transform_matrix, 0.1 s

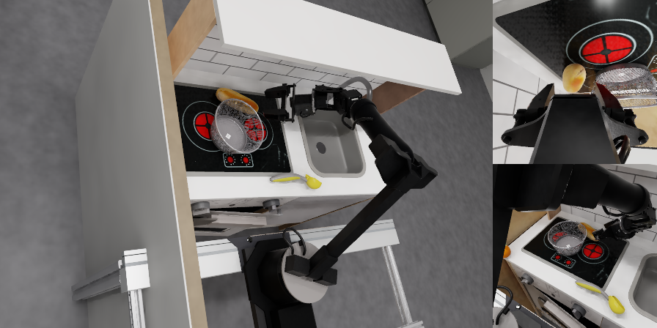R 372 -40 58, 23 68 -69, -95 31 -1, 49. Camera 1 500 697, 28 -55 -79, -19 -84 52
matrix: -0.212 -0.950 0.231 0.372 -0.659 0.313 0.684 -0.040 -0.722 -0.007 -0.692 0.058; gripper: 0.049

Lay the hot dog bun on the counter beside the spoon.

matrix: -0.211 -0.950 0.228 0.376 -0.662 0.311 0.682 -0.028 -0.719 -0.008 -0.695 0.042; gripper: 0.050
